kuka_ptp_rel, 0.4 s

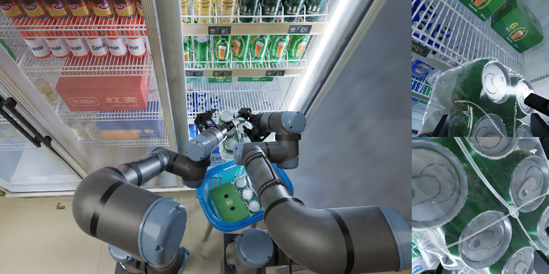R joints -85 -83 -132 -18 109 -134, 503 -207 119, 53 38 -76, 37 70 61, 88. L joints -109 -93 -135 13 83 -51, 475 -129 129, 72 -38 -58, 16 -72 68, 88. Camera -135 -36 984, 54 0 -84, 3 -100 2

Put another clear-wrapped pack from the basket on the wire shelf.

R: PTP_REL {A1 1.08, A2 -1.14, A3 1.33, A4 0.65, A5 -0.57, A6 1.58}
L: PTP_REL {A1 1.92, A2 0.02, A3 1.18, A4 -1.58, A5 -1.46, A6 2.18}
L: GRIP(87.0)
